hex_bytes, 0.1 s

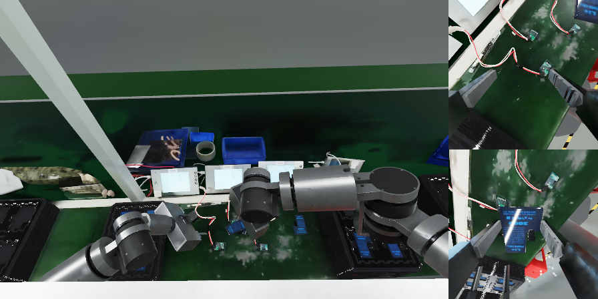R 57 717 249, -5 100 -3, 44 0 -90, 50. L -95 735 252, 44 86 27, 60 -6 -80, 67. Base. Camera 848, -1 78 63, 100 1 0

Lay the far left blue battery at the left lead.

8008008008008008008B595E9178287CE8A98B425B800800800
